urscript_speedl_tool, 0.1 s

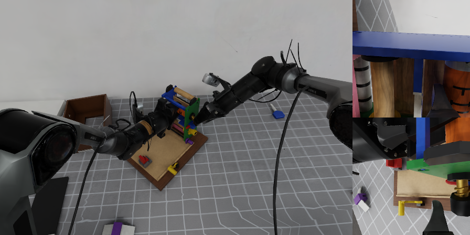R 63 459 392, -72 68 -11, 51 64 58, 40. L -15 465 444, 65 18 74, 12 -98 14, 28. Camera 597, -2 75 66, 100 3 0

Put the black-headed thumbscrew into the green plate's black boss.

speedl(in_tool([-0.002, -0.067, -0.082, -0.18, 0.11, -0.30]), a=5) # right
rq_move(151) # right
speedl(in_tool([0.000, 0.000, 0.000, 0.00, 0.00, 0.00]), a=5) # left
rq_move(255) # left
